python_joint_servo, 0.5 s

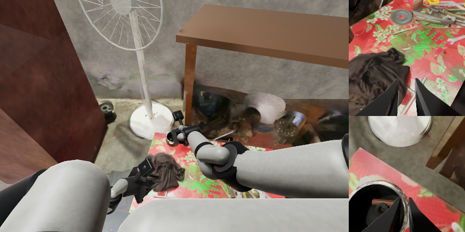R joints -9 -35 22 -42 -52 17 -10, 605 45 71, 59 24 -77, 37 -93 0, 10. L joints 25 76 -23 -125 20 -5 -18, 330 127 149, 41 -73 -55, -87 -49 1, 19. Torso joints 341. Base. Camera 64 62 770, 69 0 -72, 0 -100 0
right.servo_j([-0.154, -0.611, 0.388, -0.731, -0.909, 0.304, -0.171])
right.gripper.move(0.010)
left.servo_j([0.430, 1.324, -0.396, -2.187, 0.341, -0.090, -0.317])
left.gripper.move(0.019)
torso.move(0.341)
base.move(0.000, 0.000, 0.000)

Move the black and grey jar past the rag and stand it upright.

right.servo_j([-0.170, -0.618, 0.389, -0.734, -0.904, 0.323, -0.172])
right.gripper.move(0.000)
left.servo_j([0.410, 1.450, -0.396, -2.290, 0.424, -0.083, -0.260])
torso.move(0.313)
